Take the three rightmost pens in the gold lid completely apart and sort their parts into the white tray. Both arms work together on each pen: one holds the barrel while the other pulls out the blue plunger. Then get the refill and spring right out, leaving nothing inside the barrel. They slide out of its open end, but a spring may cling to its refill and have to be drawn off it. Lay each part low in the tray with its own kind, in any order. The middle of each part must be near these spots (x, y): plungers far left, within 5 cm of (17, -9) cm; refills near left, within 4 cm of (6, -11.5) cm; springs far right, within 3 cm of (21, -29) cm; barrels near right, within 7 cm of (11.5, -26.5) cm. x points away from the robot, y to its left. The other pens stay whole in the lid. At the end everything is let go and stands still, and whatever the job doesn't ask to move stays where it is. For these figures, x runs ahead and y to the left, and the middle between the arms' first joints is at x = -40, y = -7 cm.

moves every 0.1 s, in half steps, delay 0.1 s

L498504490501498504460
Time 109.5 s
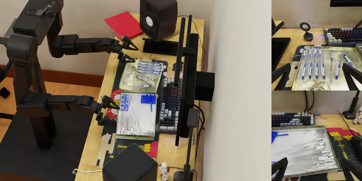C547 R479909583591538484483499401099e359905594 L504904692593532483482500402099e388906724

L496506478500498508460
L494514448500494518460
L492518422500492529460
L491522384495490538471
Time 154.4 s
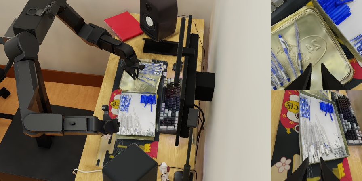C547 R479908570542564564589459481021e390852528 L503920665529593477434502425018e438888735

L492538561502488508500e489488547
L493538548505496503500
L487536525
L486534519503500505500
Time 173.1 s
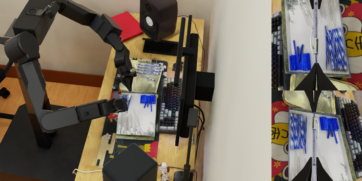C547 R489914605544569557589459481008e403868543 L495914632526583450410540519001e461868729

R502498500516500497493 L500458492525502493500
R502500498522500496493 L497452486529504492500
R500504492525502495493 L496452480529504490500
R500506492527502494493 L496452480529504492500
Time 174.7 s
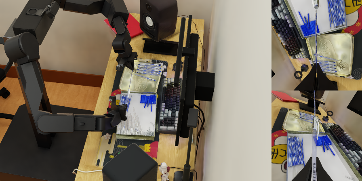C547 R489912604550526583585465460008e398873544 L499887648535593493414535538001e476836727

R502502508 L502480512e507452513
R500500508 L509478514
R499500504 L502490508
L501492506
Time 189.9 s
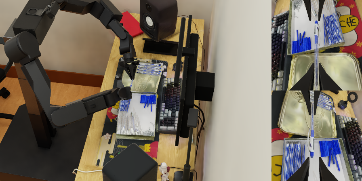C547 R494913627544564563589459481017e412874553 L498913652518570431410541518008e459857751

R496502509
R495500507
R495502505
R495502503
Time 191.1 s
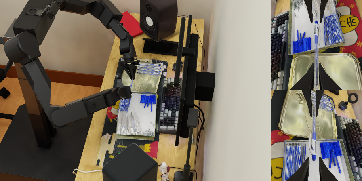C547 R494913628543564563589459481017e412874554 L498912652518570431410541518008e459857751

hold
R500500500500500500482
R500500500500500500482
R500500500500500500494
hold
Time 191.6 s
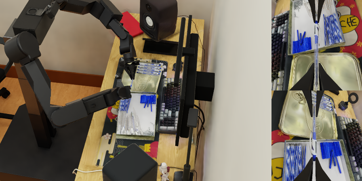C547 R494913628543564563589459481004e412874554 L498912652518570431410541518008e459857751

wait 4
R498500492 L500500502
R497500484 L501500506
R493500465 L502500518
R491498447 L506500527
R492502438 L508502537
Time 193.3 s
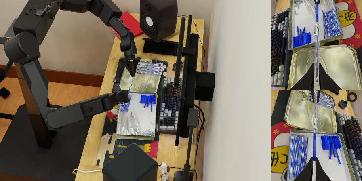C547 R491912620542563565589459482004e409871548 L499912657517570430410541518008e457855755

R504504479 L502500508
R504504479 L502500508
R502504481 L501500506
R502502489
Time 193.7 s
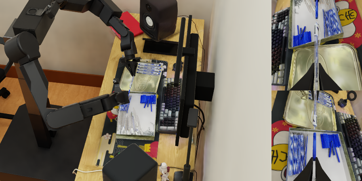C547 R491913618543564564589459481004e408871548 L500912658518570431410541518008e457854756

hold
hold
hold
R513504502501504504496 L496504513
R524510505499508506496 L493506526
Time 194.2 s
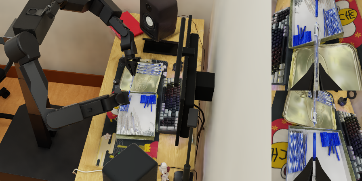C547 R492914617543565563589459481004e409872549 L500912659518569430410541518008e456854757

R554520516503518514496 L486518554504496499493
R581520539506522517496 L475526568506494499493
R590524541506520519496 L462540546513490502493
R578532531504516522496 L460546514517486503493
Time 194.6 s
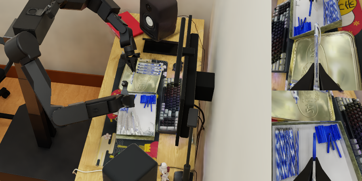C547 R505921620543571556590471468004e418872556 L500917673527575439410542513008e453853762

R551536512502510518496 L463516477519490502493
R531534510501504514496 L461494461523494502493
R513526512500500508496 L472478455528500498493
R509516514 L482474461533504500493
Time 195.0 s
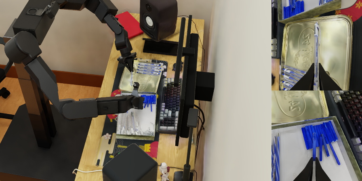C547 R510927619539574555591479463004e425871562 L496917672531586460409539514008e454854760

R506504519 L491476465526506497493
R506502517 L488486472518506498493
R504500518500496498514 L482500479511504502493
R504498518500498500511 L488500480506504501493
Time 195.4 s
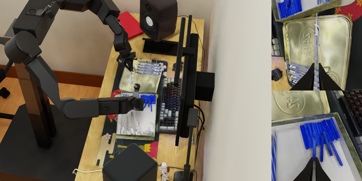C547 R510928619539574555591479464006e426871563 L496914671532590471410538519008e457853756

R504496518500498500509 L488500480504506501493
R504492520 L490498480
R500480520 L491504487
R497468515 L491512496
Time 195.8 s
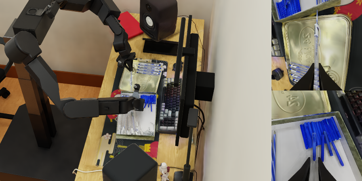C547 R510929619538575554591480464014e426871563 L496914670532591473410538521008e458853755

R493454507504498497509 L492524512495502503493e484514511
R490448500504498497509 L491534524490502502493e474514524
R492460489502500498506 L490538533481498506493
R491476486 L493534536475496505493
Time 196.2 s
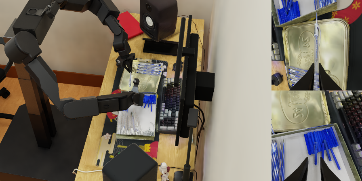C547 R509920622538574556591479465022e425871562 L495917670530587462410540520008e455854758

R490490490 L499524527478496504493
R493492493 L491522518485498505493
R494496491 L493518507490500502493
R496498491 L491516508495498503493
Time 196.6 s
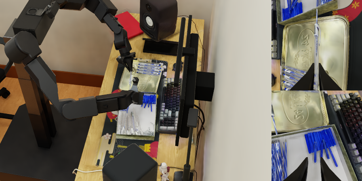C547 R508918622538574556591479465023e424871561 L496918673530581450410542514008e451854763

R496500489 L493516507
R496500491 L493514506
R496500491 L491514504
R496500493 L491514504
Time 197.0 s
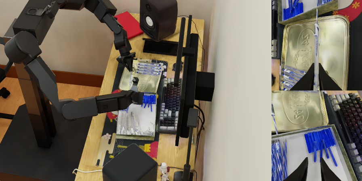C547 R508918621538574556591479465023e424871561 L496919674530581450410542513008e450855764

R497500496 L490512502
L494510501
L498504500
L498504500
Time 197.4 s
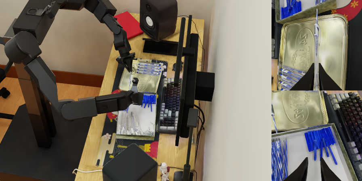C547 R508918621538574556591479465023e423871560 L495920674530581450410541512008e450855764

L498502498
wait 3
R490494502499498496500 L498500500490502502493
R480490504498494492500 L499500504482502502493
R467484507500490488500 L505502515476500503493
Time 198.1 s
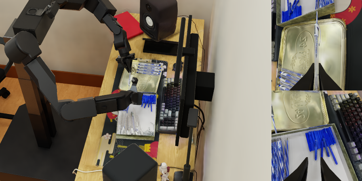C547 R506918621538573557592478466023e421872559 L494919672527577443409540511008e449855765

R462478506499488486500 L512502518472500504493
R459476508499488484500 L521494492482508502493
R461474508499488484500 L523486465490518500493
R461474510501488484500 L528468425495518495493
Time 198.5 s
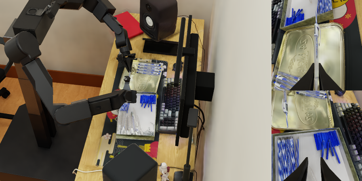C547 R498914622540569560591470473023e415873555 L495920673520569431408538511008e449856764

R463474509499488484500 L532454394498514492493
R469482508499490486500 L508462400499512496493
R477488509500490488500 L503472424
R487500509498494492500 L504482458502502498493
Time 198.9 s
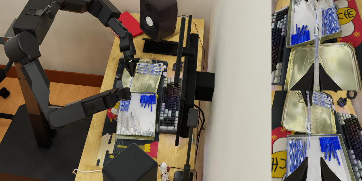C547 R492910624542565563590462479023e410874551 L498914656518569429410541517008e455857756

R496508509497496495500 L506486470
R504518511 L503486477
R509522513 L501486473500502500493
R509524513 L502486481
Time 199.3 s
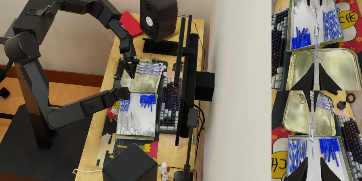C547 R492911623544564563589459481023e409874551 L498914655519570431410540517008e457858753

R509520516 L505484483
R508514519 L504488487
R507508517 L504488487
R507506513 L504488487
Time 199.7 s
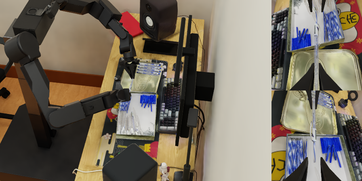C547 R493914624543564563589459481023e410874552 L498914654519570431410540517008e457858752

R505504513 L504488487e502504491
R505504513 L502490487e501506494
R505502513 L503496493
R505502513
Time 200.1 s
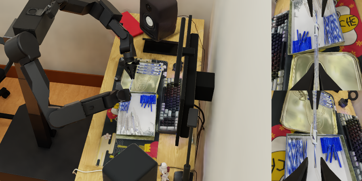C547 R493914624543565563589459481023e410875552 L498912652518570431410541518008e458858752

R502502512 L501502504
R503500504
hold
hold
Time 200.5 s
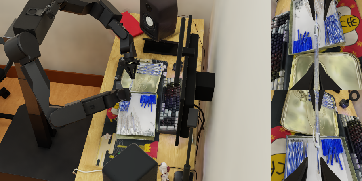C547 R493915626543565563589459481023e411875553 L499912652518570431410541518008e458858752

L498504502
L498504502
L496504501
L496504501
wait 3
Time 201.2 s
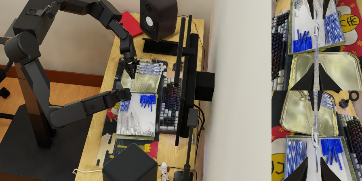C547 R493914625543565563589459481023e411875553 L499912652518570431410541518008e457858752

hold
R504498499
R506498499
R506498499500500500477
R502500500500500500477
R498502500500500500489
hold
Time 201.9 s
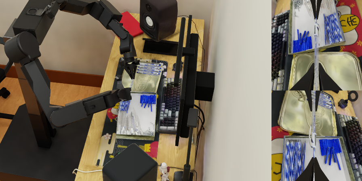C547 R494914625543564563589459481001e412874553 L499912652518570431410541518008e457858752

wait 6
R500496500498500500499
R500492498494500501499
R502480500486500503499 L500500500498500500493
R502470502482500504499 L502498500496500499493
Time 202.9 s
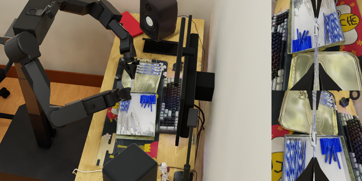C547 R493914625542569559590460483001e413874553 L498913652518570431410540518008e457859752

R507460503478500502499 L504496499488500500493
R504458507476498505499 L500498500484500503493
R505456513474498503499 L500502502478500504493
R504454520472496504499 L501502506475500505493
